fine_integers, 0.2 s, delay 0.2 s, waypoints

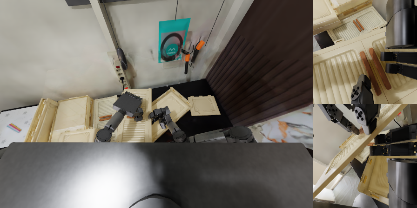R 298 50 206, -21 97 -15, 2 16 99, 15, tips -111 -55 139, -107 -76 137, -78 -86 134, -52 -80 39, -35 -101 38. L 317 152 236, -26 20 -94, 91 39 -17, 30, tips -107 50 146, -122 100 120, -93 111 124, -47 84 40, -28 103 41. Base. Camera 38 -2 906, 48 1 -88, 0 -100 -1
29766,4951,20648,1782,-22499,-19278,1480,-11070,-5540,13851,-10688,-7565,13738,-7759,-8563,13397,-5157,-7958,3889,-3474,-10059,3815,31663,15194,23560,-15709,-23266,-312,2967,-10719,5034,14555,-12197,9968,12001,-9273,11068,12413,-4669,8360,4047,-2826,10346,4149,0,0,0

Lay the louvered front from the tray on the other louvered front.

29780,4952,20667,1758,-22505,-19329,1161,-11073,-5520,13870,-10679,-7559,13750,-7757,-8561,13396,-5165,-7953,3819,-3505,-10066,3675,31660,15190,23559,-15705,-23235,-353,2269,-10709,5067,14533,-12160,9927,11990,-9342,11121,12267,-4712,8390,3930,-2850,10364,4078,-1384,1350,272
